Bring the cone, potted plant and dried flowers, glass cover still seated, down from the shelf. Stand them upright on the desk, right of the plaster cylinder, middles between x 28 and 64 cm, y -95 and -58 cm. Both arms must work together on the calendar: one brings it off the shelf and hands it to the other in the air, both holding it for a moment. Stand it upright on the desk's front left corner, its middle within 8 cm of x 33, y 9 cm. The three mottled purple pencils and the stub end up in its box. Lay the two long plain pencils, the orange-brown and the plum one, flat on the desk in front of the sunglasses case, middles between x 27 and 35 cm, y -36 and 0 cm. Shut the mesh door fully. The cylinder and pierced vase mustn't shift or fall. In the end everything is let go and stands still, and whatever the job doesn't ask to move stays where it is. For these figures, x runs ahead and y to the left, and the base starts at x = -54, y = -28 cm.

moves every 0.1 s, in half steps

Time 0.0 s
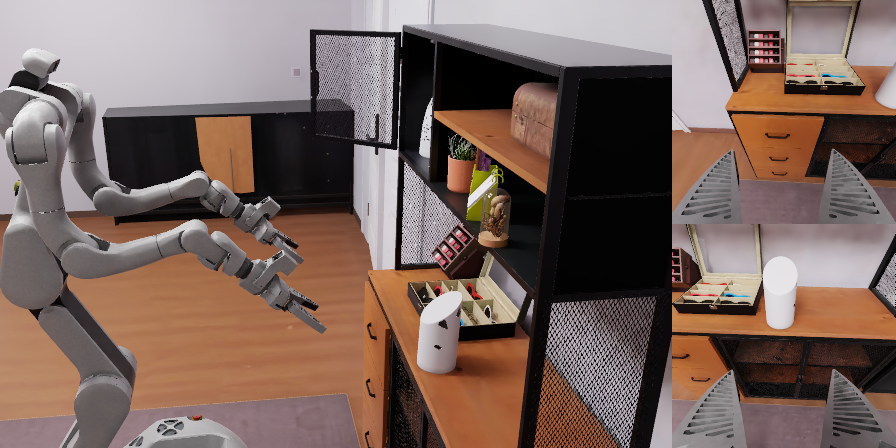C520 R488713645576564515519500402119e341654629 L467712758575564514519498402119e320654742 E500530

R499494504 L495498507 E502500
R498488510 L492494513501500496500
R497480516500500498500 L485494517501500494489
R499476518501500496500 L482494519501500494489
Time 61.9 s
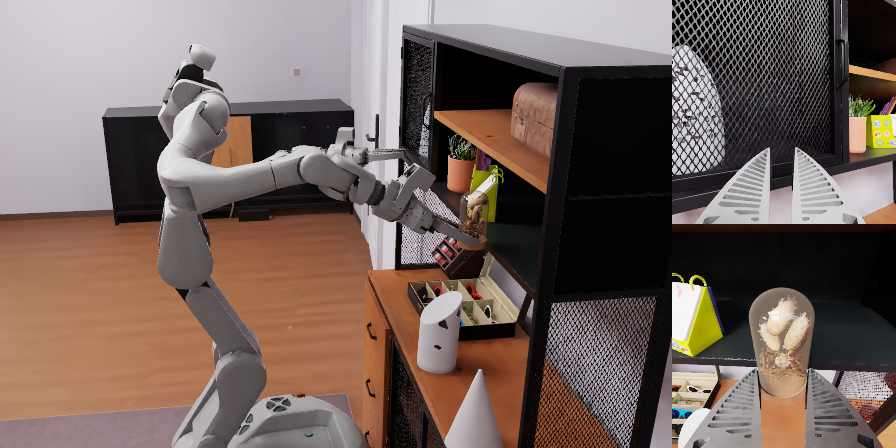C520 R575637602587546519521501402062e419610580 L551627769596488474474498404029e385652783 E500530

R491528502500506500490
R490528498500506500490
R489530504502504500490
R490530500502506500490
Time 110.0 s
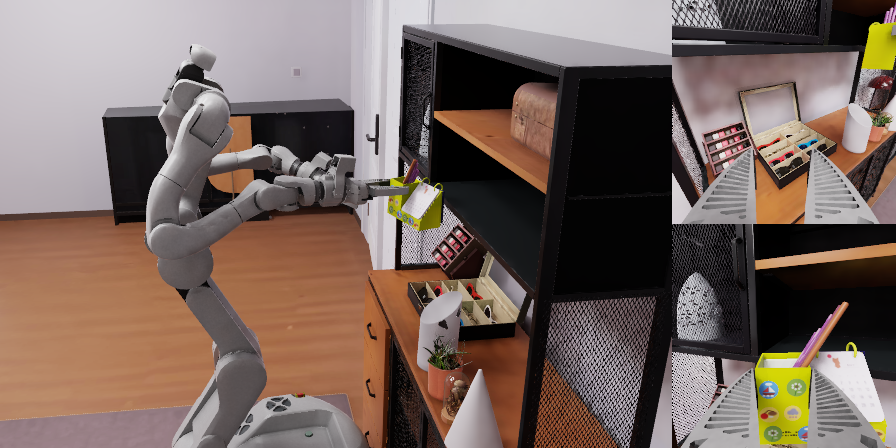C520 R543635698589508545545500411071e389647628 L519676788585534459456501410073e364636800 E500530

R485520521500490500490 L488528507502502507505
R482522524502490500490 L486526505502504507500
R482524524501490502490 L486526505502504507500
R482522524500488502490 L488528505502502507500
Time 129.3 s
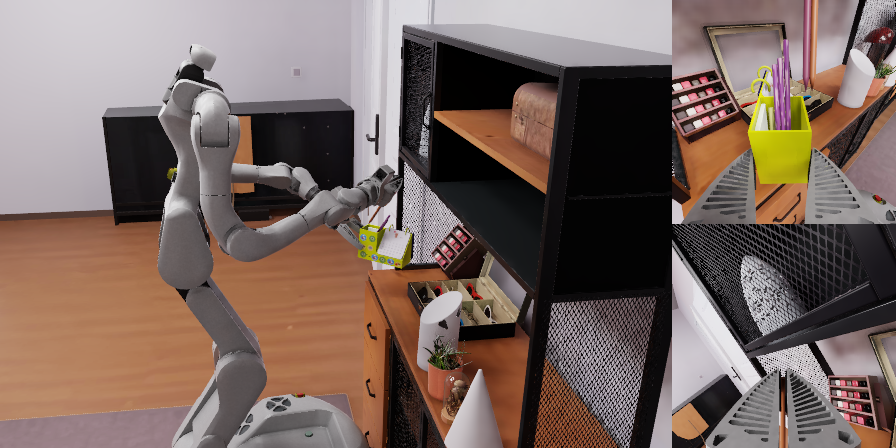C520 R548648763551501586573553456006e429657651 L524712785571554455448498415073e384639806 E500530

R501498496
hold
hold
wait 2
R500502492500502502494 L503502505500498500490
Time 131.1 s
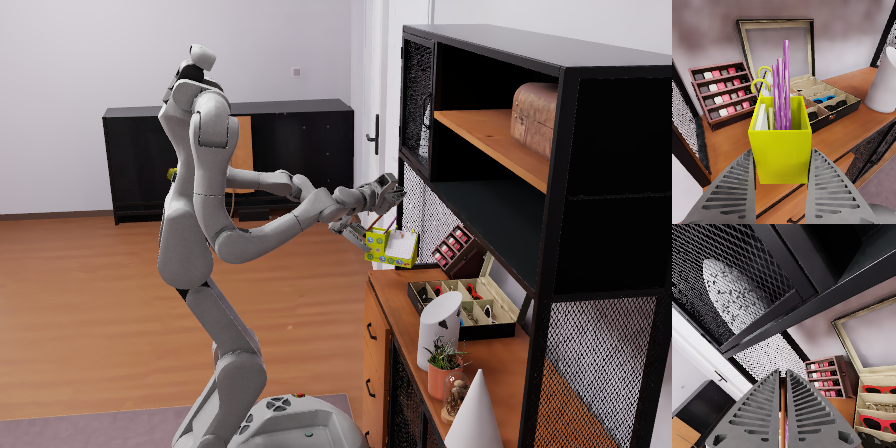C520 R551655749558514580557562447006e425657650 L530718794578552466461498408073e386642802 E500530

R505522487500504510494 L511506515502494500490
R505526487498506510494 L512508517502494500490
R505528487498506510494 L510512517500492500490
R506526485497506512494 L512512517500492500490
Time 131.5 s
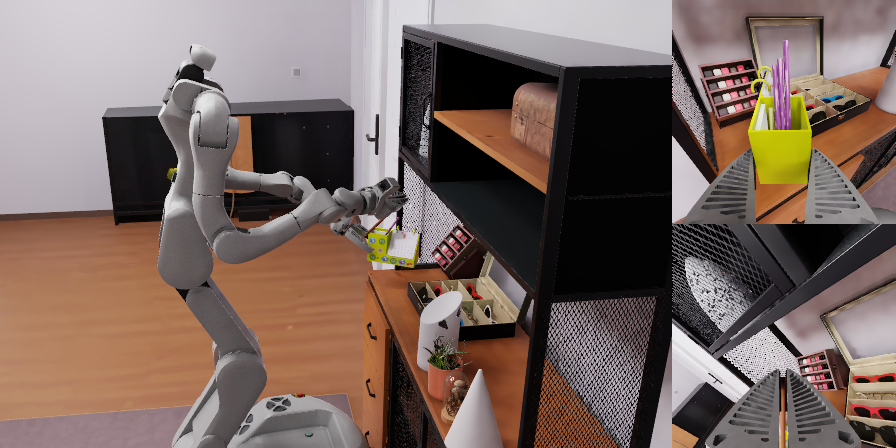C520 R552660745560519577551565444006e424657652 L532720797580553470465499406073e387643801 E500530

R508524485497506512495 L511508515500494498490
R507522487500504510494 L513508515500494498490
R507522487500504510494 L511510515500494500490
R510526486498506510494 L511510515500494500490
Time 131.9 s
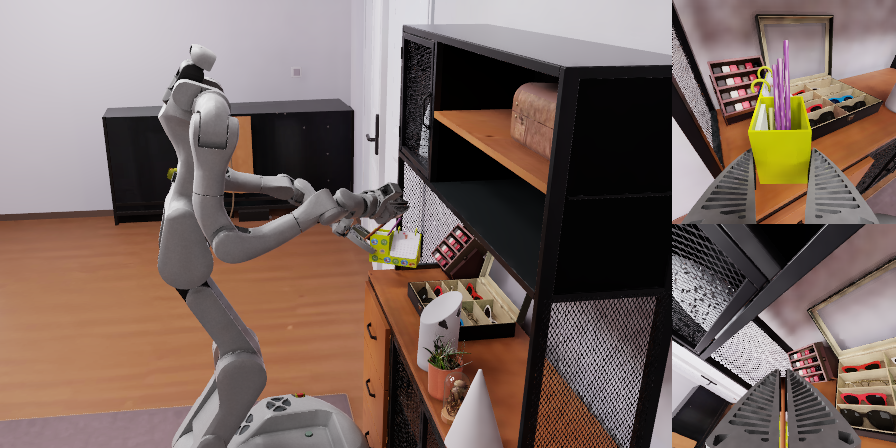C520 R553665742562525575544568441006e424657654 L534722800581552473469499405073e388644800 E500530

R509524488498506510494 L511512513500494498490
R507524487498506510494 L509512513
R507524487498506510495 L508512508502496500490
R510524486498506510494 L509514506
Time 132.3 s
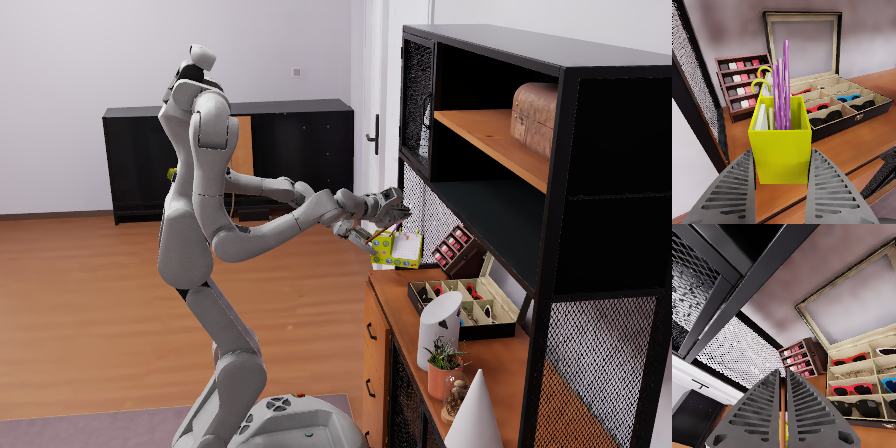C520 R555670739563530571537570438006e424657656 L535725802582552476472499404073e390645799 E500530

R510524486499506512494 L507516504
R510524486499506512495 L507516506
R509522490498504510494 L507514506500498498490
R509522490498504510494 L505516503
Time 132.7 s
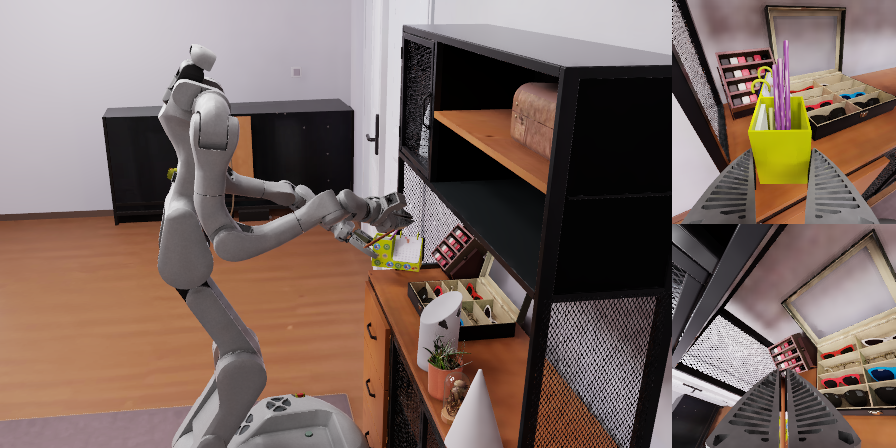C520 R556674736563536569529571436006e425656659 L536728803582552477473499404073e392645799 E500530

R509524488498506510494 L506518501
R510524486500506510494 L506520501
R507524487500506510494 L507518504
R507522487498506510494e509496523 L505518503
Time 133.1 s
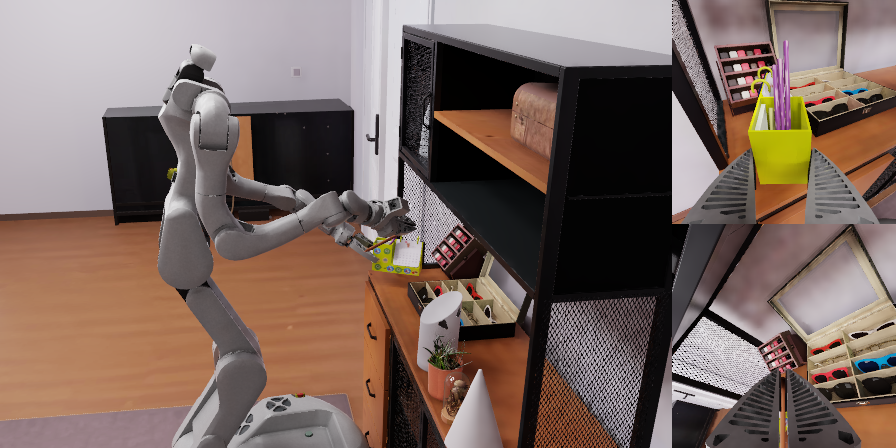C520 R558679732564541565521572434006e427656661 L536732803582552477474499404073e395646798 E500530

R509522490498506510494 L506516501
R509524488498506510495 L506518501
R509524488499504512494 L506518501
R509522488499504512494 L506518501
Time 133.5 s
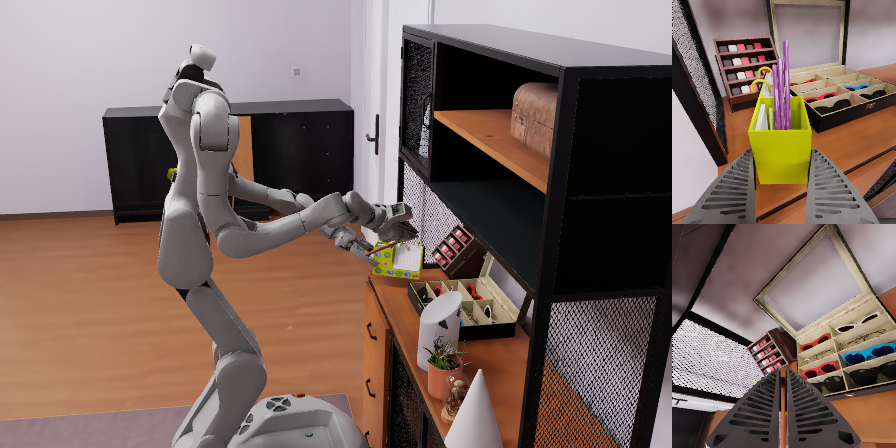C520 R560684729563547562512573432006e429655665 L536736803582552477474499403073e398646798 E500530

R509520490498506510494e515500499 L506516499
R508520492498506510495e512500495 L506516499
R510524486498506510494 L506516501
R512524486498506510494 L506516501
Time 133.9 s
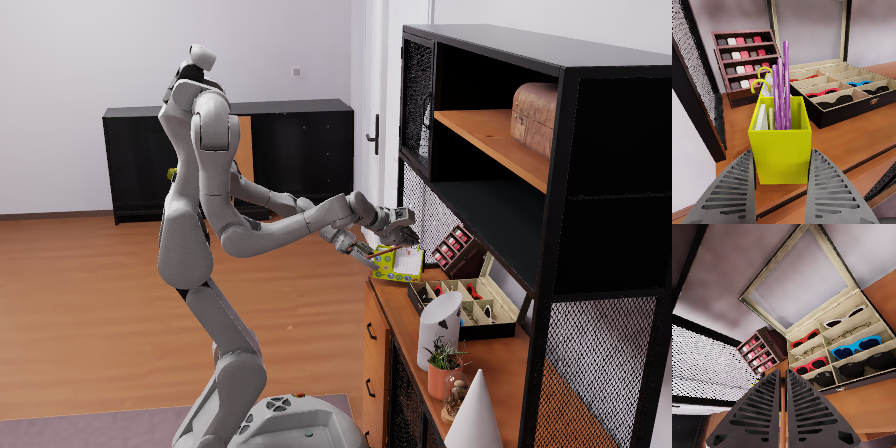C520 R561689726562553558504572431006e431655665 L537740804582552478474499403073e401646798 E500530

R510524486498506510494 L506516499
R509520490500504510494 L506516499
R509520490500504510494e516500494 L504512499
R509522490498506510494e517500490 L504510499
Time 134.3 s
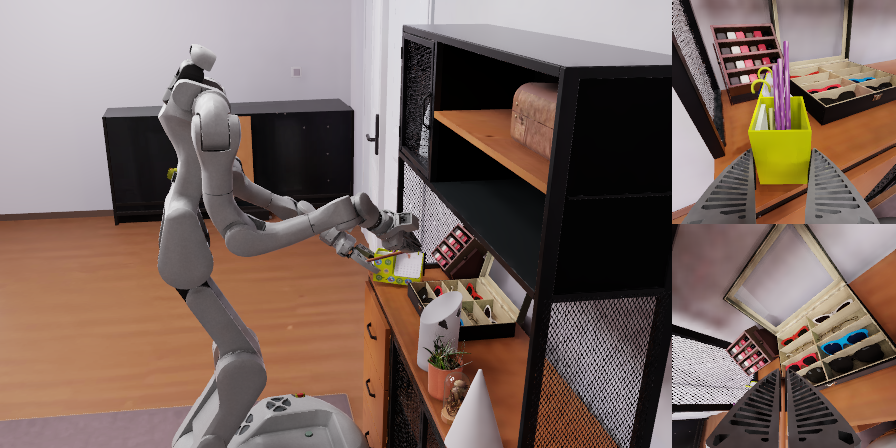C520 R562694723560558556496571430006e434654666 L537743804583552478474499403073e405646798 E500530

R512526484496506509494 L505512497
R512524486498506510494 L505512497
R512520486500506510494 L505510497
R509520490500506510494 L504506499
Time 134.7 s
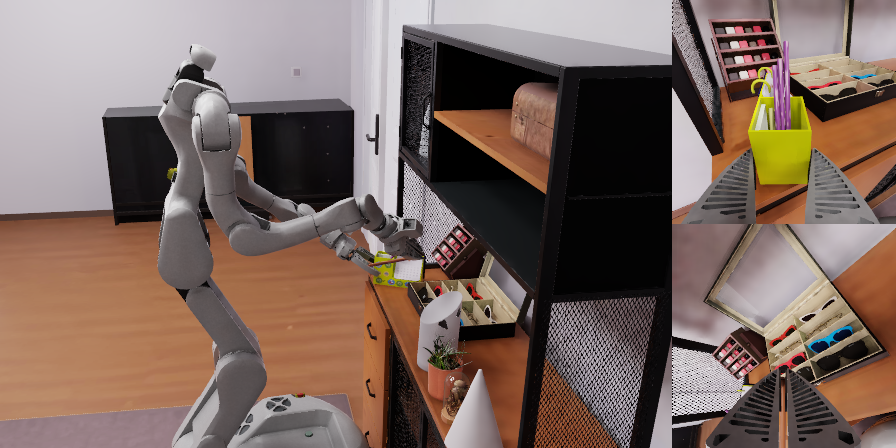C520 R564699719558563552488570429006e437653666 L537746804583552478474499403073e408645798 E500530

R509522490498506510494 L502504499
R509522490498506510494e515498499 L503504497
R509522490500506510495e517498498 L503504497
R509522488498506508494 L501506496
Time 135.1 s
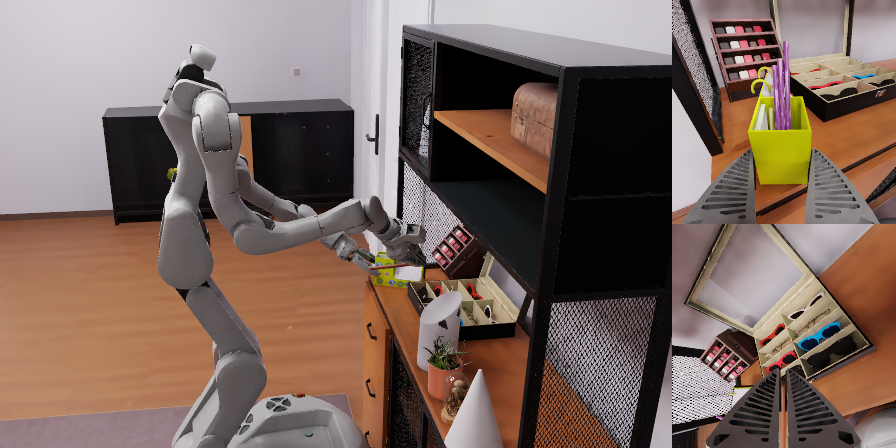C520 R565704717556567549481568429006e440653667 L538746804583551478474500403073e410645798 E500530

R509524490500508508494 L499506498
R509526490500512508495 L499504498
R506528491500512508494 L499504498
R504530491500512508494 L499504498
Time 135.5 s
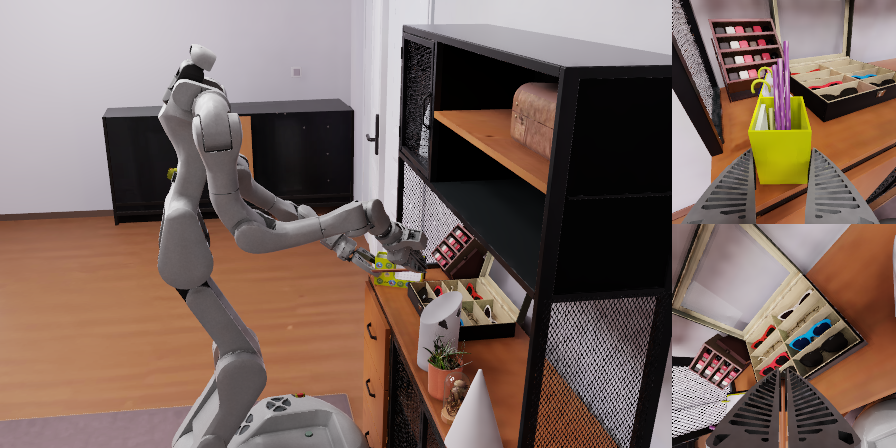C520 R566709715555570545472567431006e440652669 L538746804583551478474500403073e411645798 E500530

R505526489500510508494 L499504498
R504526493500512508494 L499504498
R503528495502514507494 L499504498
R501532496502516507494 L499504498
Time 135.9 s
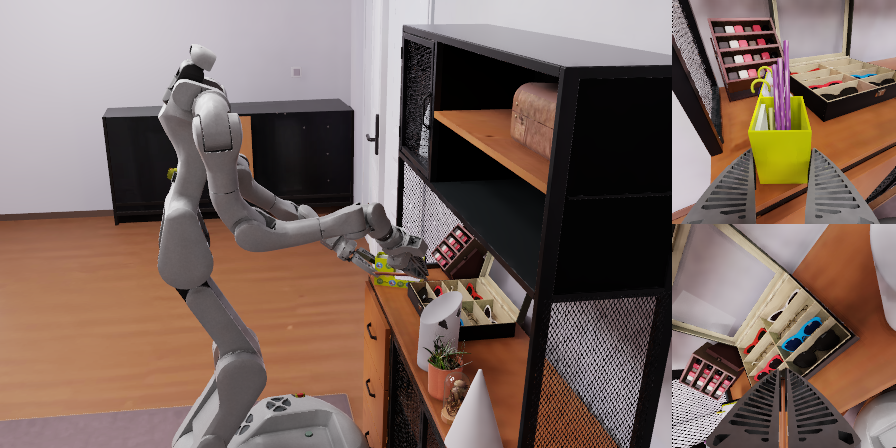C520 R566713713555572542463566435006e440651672 L538746804583551477474500403073e411645798 E500530

R497536495502516507495
R494534499502514507494e486504499
R494534499501514506494e487504495
R495536495500514508495
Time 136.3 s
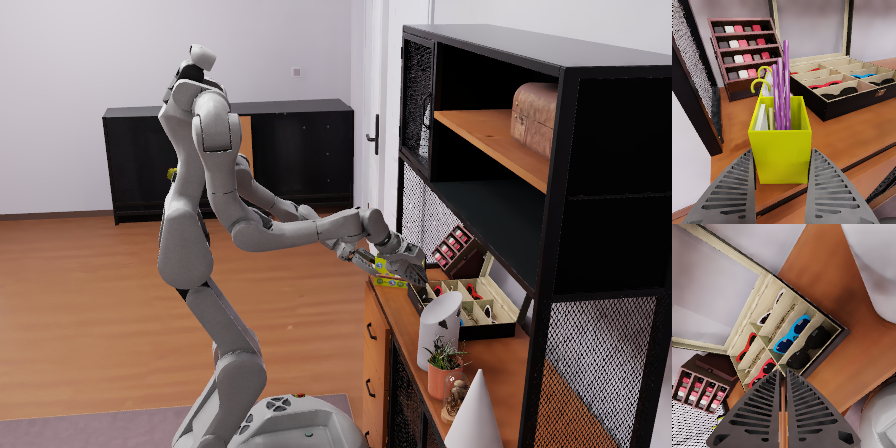C520 R566719713556574537454565440006e437652673 L538747804583551477474500403073e411645798 E500530

R495536497502514509495
R494536499502516507494
R497532497501516506494
R494534499502514507494e493502496
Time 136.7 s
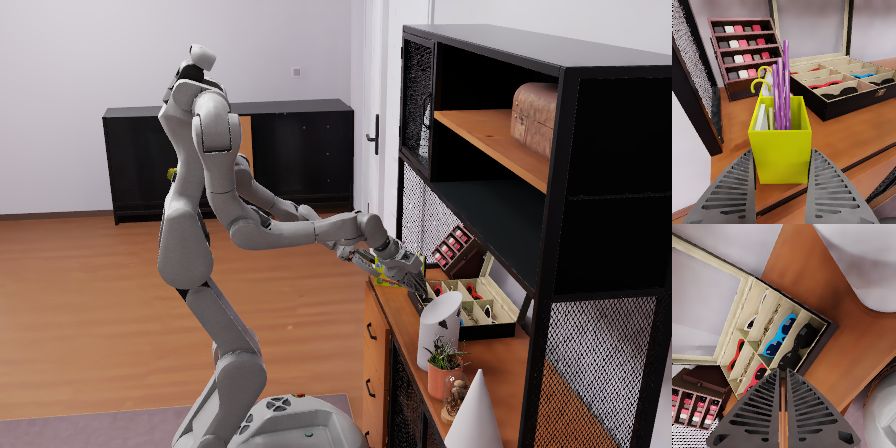C520 R565725712556576533445564447006e436651675 L538747804583551477474500403073e411645798 E500530

R494534501502514507494e494504492
R494538490501516506495
R495536497501514506495
R494532501502512507495
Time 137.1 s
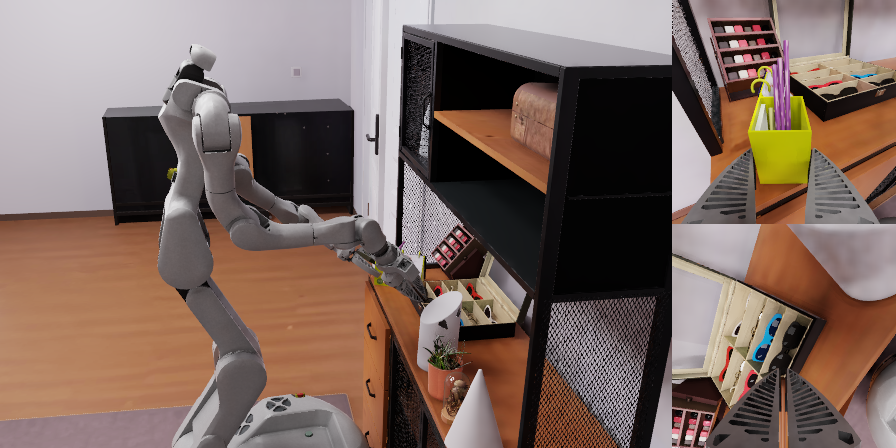C520 R564732711556578529437562454006e435651675 L538747804583551477474500403073e411645798 E500530

R496530501502514507494
R501528496501516504494e503502497
R502528499501514504494e504504491
R502532492501514506494
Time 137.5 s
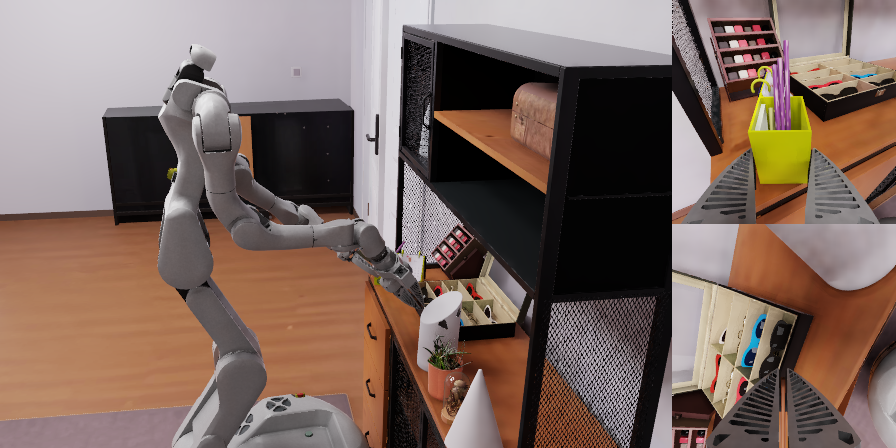C520 R563738710555580524430560461006e435651676 L538747804583551477474500403073e411645798 E500530

R501526496502514507494
R501524504503510503495
R504526501501508502494e508502492
R502530499500508502495e512504486
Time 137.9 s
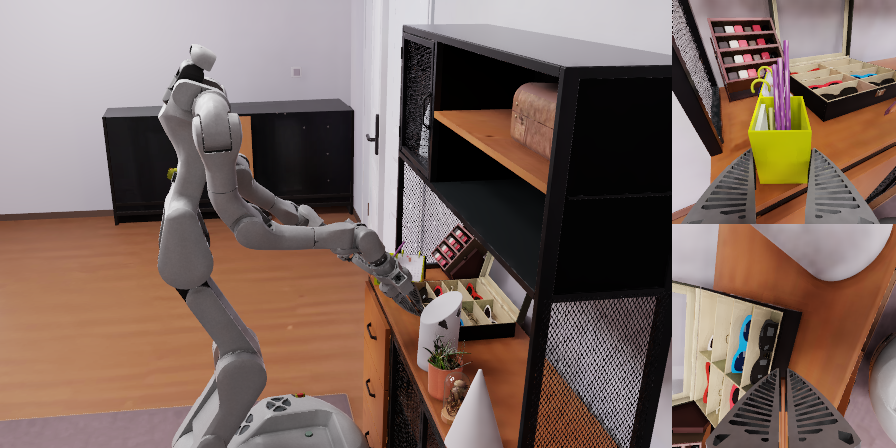C520 R563744711554581522426558467006e436650677 L538747804583551477474500403073e411645798 E500530

R504530493500508502495
R501530494500508502495
R502528500501506502494
R504526501501506502494
